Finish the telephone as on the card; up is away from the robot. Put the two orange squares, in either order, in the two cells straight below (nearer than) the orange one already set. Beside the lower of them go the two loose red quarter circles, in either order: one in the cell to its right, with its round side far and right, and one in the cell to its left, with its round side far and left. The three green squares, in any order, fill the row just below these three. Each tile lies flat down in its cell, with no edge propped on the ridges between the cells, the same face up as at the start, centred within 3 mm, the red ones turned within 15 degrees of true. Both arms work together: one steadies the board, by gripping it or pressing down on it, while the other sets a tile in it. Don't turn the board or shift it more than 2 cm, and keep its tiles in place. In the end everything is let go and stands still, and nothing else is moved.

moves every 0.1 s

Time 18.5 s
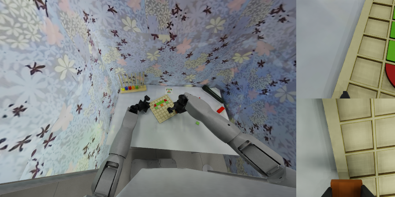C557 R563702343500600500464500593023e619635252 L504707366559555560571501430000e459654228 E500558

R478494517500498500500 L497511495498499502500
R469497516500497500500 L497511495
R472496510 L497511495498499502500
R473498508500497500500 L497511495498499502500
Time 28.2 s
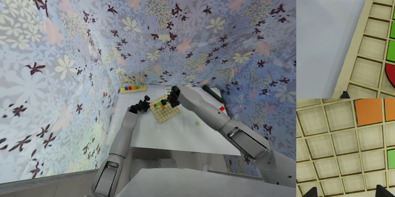C557 R552697354501600499469501595049e613631266 L504707366559554560571501430000e459654228 E500558

R532502491500514500500 L497511494498499502500
R528497497501512500500 L497511494
R532500495500512499500 L497511495497499501500
R533501493500514500500 L497511495497499502500
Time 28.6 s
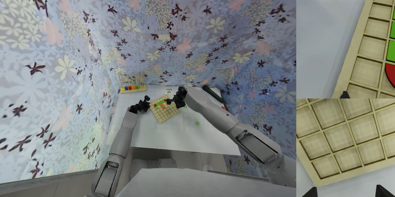C557 R563695353501600501486499599049e620629261 L504707366559554560571501430000e459654228 E500558

R526503492499512500500 L497511495498499502500
R530504491499512500500e519494489 L497511495
R533502492499514500500e520493487 L497511495498499502500
R530500495500512500500 L497511495497499502500
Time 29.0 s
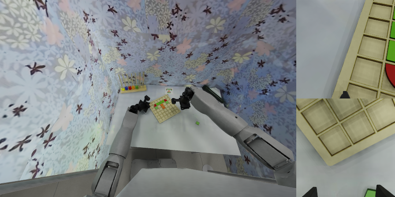C557 R574696351500600500504500600049e626628257 L504707366559554560571501430000e459654228 E500558

R532501495500512499500 L497511495497499502500
R533502492499514500500 L497511494498499502500
R526503491499512500500 L497511495
R530503491500512500500 L497511495498499502500
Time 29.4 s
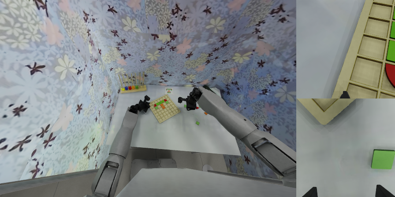C557 R586696349500600500521500598049e631627252 L504707366559554560571501430000e459654228 E500558

R532502492500514500500 L497511495498499502500
R526502493499512500500 L497511495497499501500
R530502492499512499500 L497511495497499502500
R533502493500514500500e504505483 L497511494498499502500
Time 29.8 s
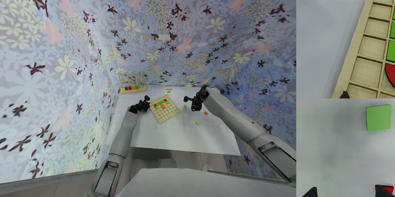C557 R598695348500600501538499593049e635627247 L504707366559554560571501430000e459654228 E500558

R527502493500512500500e500507484 L497511495498499502500
R528505490499512500500 L497511495498499502500
R527507487498514501500 L497511494497499502500
R524505490498512500500 L497511495497499502500
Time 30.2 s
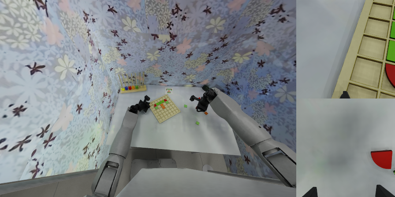C557 R609696346500600500554500584049e636628242 L504707366558554560571501430000e459654228 E500558

R530503493499512499500 L497511495498499502500
R534501493500514500500e496508486 L497511495
R528500495500512500500e492511487 L497511494497499502500
R522508491499512500500 L497511495498499502500
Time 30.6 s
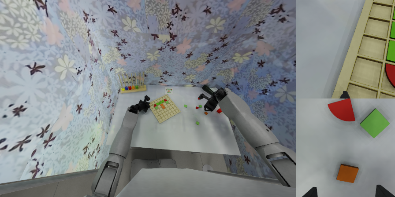C557 R623693346502600503567496574049e636629238 L504707366558554560571501430000e459654228 E500558

R511513488498511502500 L497511495
R514511491499511502500 L497511495
R512505496499507500500e487511495 L497511494497499502500
R508507498499508500500e473520497 L497511494
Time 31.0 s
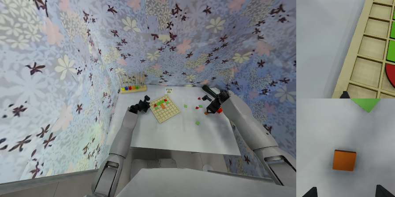C557 R631697343502600500577498564049e632633235 L504707366558555560571501430000e459654228 E500558

R499512497500510502500 L497511494
R492515497500509503500 L497511494
R493517493498507502500 L497511495
R496511495499505501500 L497511495
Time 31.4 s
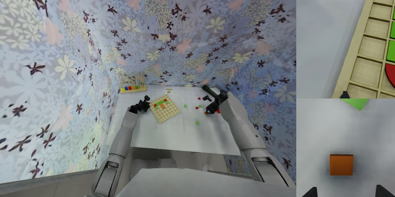C557 R630700343501600500583499555049e621640235 L504707366558555560571501430000e459654228 E500558

R497507499 L497511494
R497508499 L497511494
R500508500e481509503 L497511494
R500508499e478510503 L497511494
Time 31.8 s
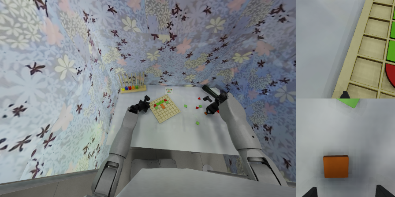C557 R633702343502600501585497553049e617642235 L504707366558555560571501430000e459654228 E500558

R492507499 L497511495
R489505499 L497511494
R496501499 L498511494
L497511495
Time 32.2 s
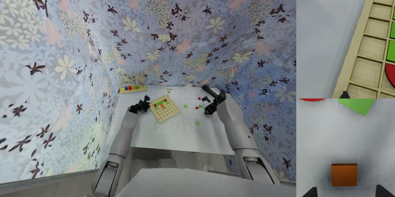C557 R630704343501600501584499554049e613644235 L504707366558555560571501430000e459654228 E500558

L497511494
L497511495
L497511494
L497511494
L497511495
L497511494
L498511494
L497511495
L497511494
R501508499 L497511494
R501516498 L497511495
R500516498 L497511494
R495514498e479507504 L497511494
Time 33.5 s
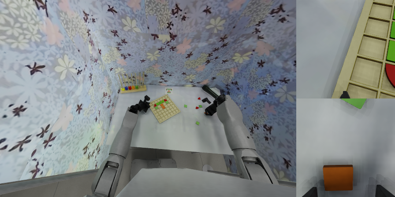C557 R632708342501600500585499553049e612645235 L504707366558555560571501430000e459654228 E500558

R495510500e478508505 L497511494
R493509501 L498511495
R491506501 L497511495
R496503501 L497511494
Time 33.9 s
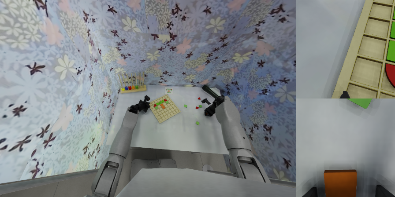C557 R631709341501600500585499553049e607646236 L504707366558555560571501430000e459654228 E500558

R496503501500499501467 L497511494
R496503501499499501467 L497511494
R499503501500500499480 L497511495
R501502502501500498494e494502502 L497511495
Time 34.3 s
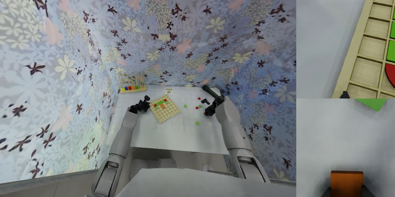C557 R630710341498600499584502553023e607646236 L504707366558555560571501430000e459654228 E500558

R501501502501499498494 L497511494
R500502502501499498494 L497511494
R500493502500500499504 L497511495
R499485502 L497511495
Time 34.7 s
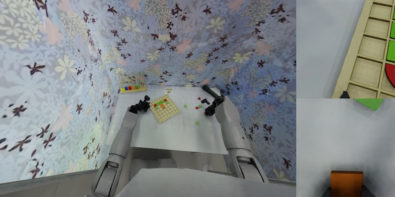C557 R630709341499600499584501554023e606647236 L504707366558555560571501430000e459654228 E500558

R489477503501497499500 L497511494
R483472505501495499500e494503498 L497511494
R470481504501490500500e487505500 L497511495
R459494505501485501500 L497511494
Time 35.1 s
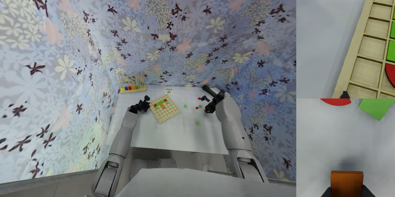C557 R623699342501600501579499561023e605647235 L504707366558555560571501430000e459654228 E500558

R466502503500487501500 L497511494
R469502502500488500500 L497511494
R468500503500487500500e488504501 L497511494
R474499503500489500500e490503501 L497511494
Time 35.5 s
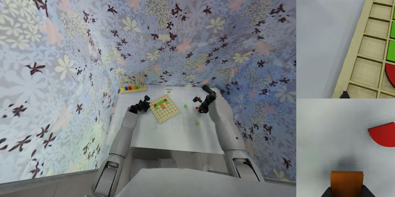C557 R612700343501600500567500575023e603648235 L504707366558555560571501430000e459654228 E500558

R468500504500488501500 L497511494
R464500504500485500500 L497511494
R472499504501488500500 L497511494
R471497506501489501500 L497511495
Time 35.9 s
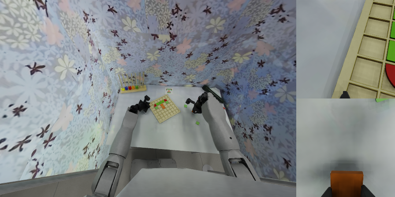C557 R600702342500600499553501585023e600649235 L504707366558555560571501430000e459654228 E500558

R468497506501486500500 L497511494
R472498506501488500500e505497506 L497511494
R470497506501488500500e507496507 L497511495
R472497507501486499500 L497511494
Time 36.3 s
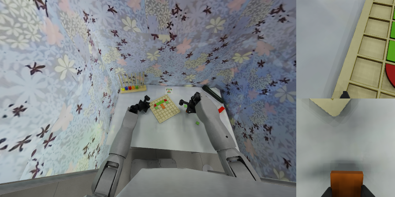C557 R587702343500600498536502593023e600648236 L504707366558555560571501430000e459654228 E500558

R480496507501489499500 L497511494
R474496507501489500500 L497511495
R466498506501486501500e504496511 L497511494
R470498505501488501500e507495511 L497511494
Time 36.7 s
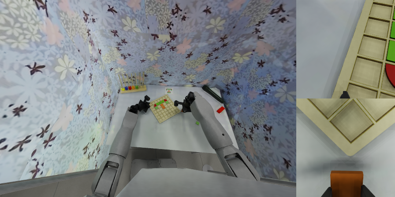C557 R575702344499600499520501598023e600648239 L504707366558555560571501430000e459654228 E500558

R473497506501488500500 L497511494
R476495509501487499500 L497511494
R477496508501489499500 L497511494
R469498506501488500500e502495515 L497511494
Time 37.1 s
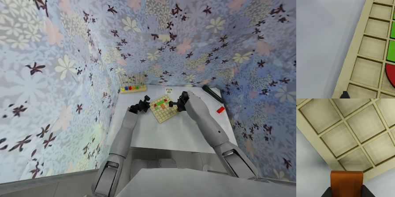C557 R566701346500600499504501600023e600647243 L504707366558555560571501430000e459654228 E500558

R465499506501485500500e502494517 L497511494
R476499505500488500500 L497511494
R478496510501489500500 L497511495
R473499509501487500500 L497511495
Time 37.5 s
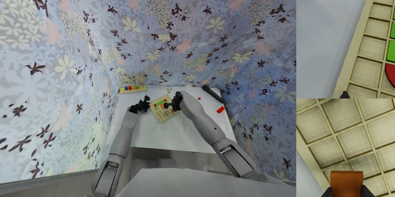C557 R556701346501600499486501599023e600645248 L504707366558555560571501430000e459654228 E500558

R475501505501489500500e500495514 L497511494
R475502503501489501500e502494513 L497511494
R484502505501488500500 L497511495
R491501508501490500500 L497511494
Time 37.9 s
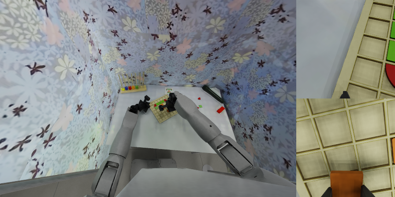C557 R547703346500600499469501595023e599644252 L504707366558555560571501430000e459654228 E500558

R493500506501494500500 L497511494
R490501504501493500500 L497511495
R489503502501491500500e505494510 L497511495
R489504501500491500500e506493511 L497511494
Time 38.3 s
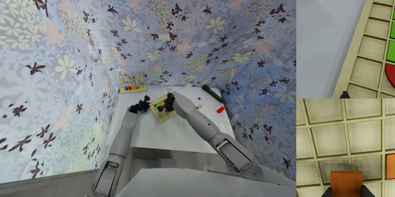C557 R543705346500600499459501591023e599643254 L504707366558555560571501430000e459654228 E500558

R493500504501492500500 L497511494
R500498507501495500500 L497511494
R497500505501496500500 L497511494
R494503503500495500500 L497511494
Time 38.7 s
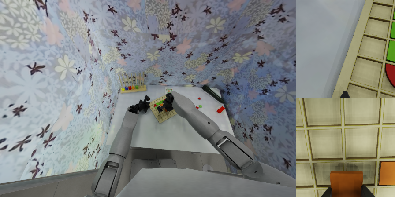C557 R543705348501600499453501588023e600641256 L504707366558555560571501430000e459654228 E500558

R493503501500496500500 L497511495
R495501502e504496506 L497511494
R496498502e505496505 L497511494
R499497504 L497511494
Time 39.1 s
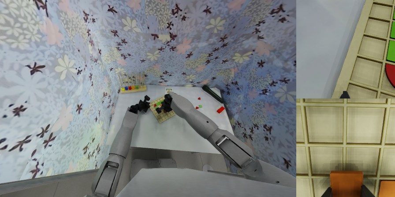C557 R540707347500600498449501586023e600641258 L504707366558555560571501430000e459654228 E500558

R503497505 L497511494
R501498503 L497511494
R499499501 L497511495
L497511494
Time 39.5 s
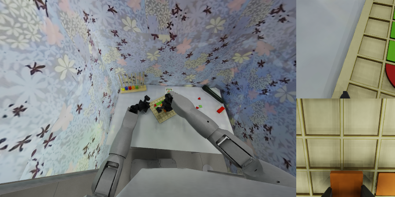C557 R541706348500600499450501587023e600640258 L504707366558555560571501430000e459654228 E500558

L497511494
L497511495
L497511494
L497511494
L497511495
L497511495
R500501503e499499502 L497511494
R499505508500501500500e495499506 L497511494
R498506510e494498507 L497511494
R497503506e495499504 L497511494
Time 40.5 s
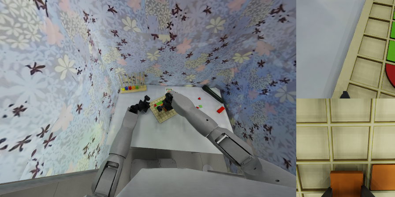C557 R543708351501600500452501588023e599640260 L504707366558555560571501430000e459654228 E500558

R495500500 L497511495
R496500498 L497511494
R497500498 L497511494
R498500498 L497511495
R497500498 L497511495
R498501499 L497511494
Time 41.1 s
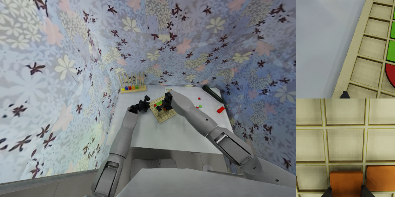C557 R542707351501600500452500588023e599640260 L504707366558555560571501430000e459654228 E500558

L497511494
L497511495
L497511494
L497511494
L497511494
L497511494
L497511494
Re500500499 L497511495
R500500499e501500499 L497511494
Re501500499 L497511494
Re501500499 L497511494
L497511495
L497511495
L497511494
L497511494
L497511494
L497511494
L497511494
L497511494
L497511495
L497511495
L497511494
L497511494
L497511495
R501500500e501500499 L497511494
R502501499e502500498 L497511494
R502501499e502500498 L497511494
Re502500498 L497511494
R502501499 L497511494
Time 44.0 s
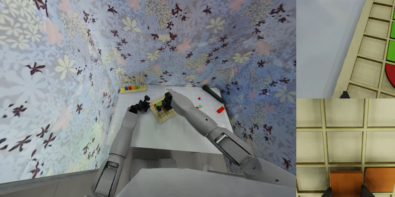C557 R541707351501600500451500587023e599640260 L504707366558555560571501430000e459654228 E500558

L497511495
L497511494
L497511494
L497511494
L497511495
L497511494
L497511494
L497511494
L497511494
L497511495
L497511494
L497511494
R500500500500501500514 L497511495
R500500500500501500511 L497511494
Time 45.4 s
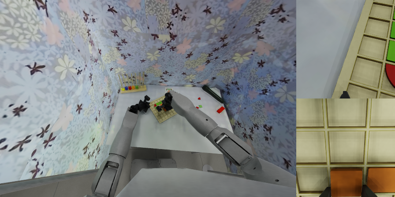C557 R541707351501600500451501587030e599640260 L504707366558555560571501430000e459654228 E500558

R499500499500500500507 L497511494
L497511494
L497511494
L497511495
R504486500 L497511494
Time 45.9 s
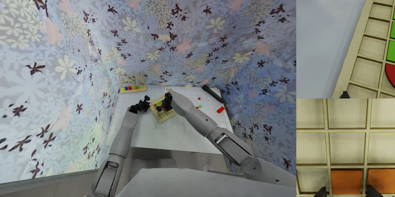C557 R541707350501600500451501587034e600640260 L504707366558555560571501430000e459654228 E500558

R507471501 L497511494
R520472503501505500516 L497511494
R533481505501510500516 L497511495
R540487504500512499510e530490497 L497511494
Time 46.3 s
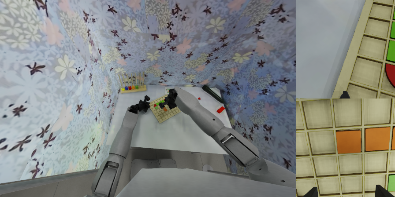C557 R548697352499600501459499591048e605638259 L504707366558555560571501430000e459654228 E500558

R542495500499512499500e531489496 L497511494
R542499501500511499500 L497511495
R541499503501511499500 L497511494
R525500501500506500500 L497511494
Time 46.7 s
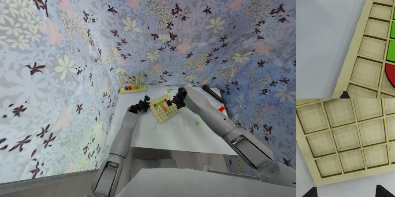C557 R564696352501600500473500596049e615635257 L504707366558555560571501430000e459654228 E500558

R525502499500506500500 L497511494
R530501501500509500500e519491496 L497511494
R537501500500511500500e522490495 L497511494
R533499503500507499500 L497511494
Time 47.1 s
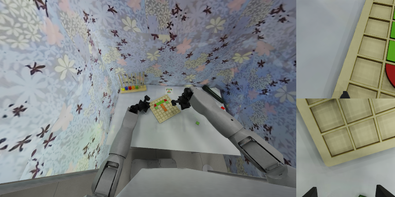C557 R574697352500600499484501599049e621633255 L504707366558555560571501430000e459654228 E500558

R531499504500508499500 L497511495
R530500502500509500500 L497511494
R535501501500510500500 L497511494
R527501500500507499500e515491497 L497511494
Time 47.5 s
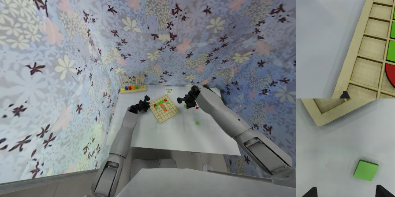C557 R585696354500600500496500600049e625631253 L504707366558555560571501430000e459654228 E500558

R530502500500508499500e516490498 L497511495
R533501501500509500500 L497511495
R539498505500511500500 L497511495
R529499503500507499500 L497511494
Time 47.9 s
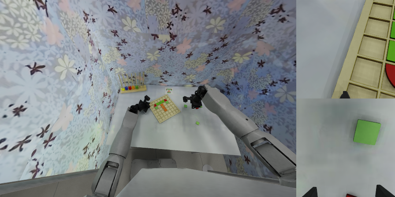C557 R598696354500600500508500600049e630628252 L504707366558555560571501430000e459654228 E500558

R528501501500508499500 L497511494
R529502501500509500500 L497511494
R529504500499509500500 L497511495
R526504500499507499500 L497511494
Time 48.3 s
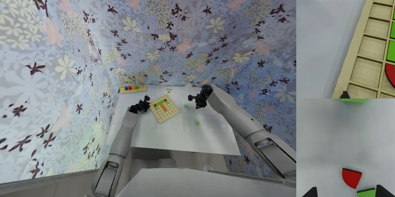C557 R608697355500600499519500598049e632627251 L504707366558555560571501430000e459654228 E500558

R519506500500508500500 L497511494
R513509501501508500500 L497511494
R509511499500507500500 L497511494
R506510498499506500500 L497511494
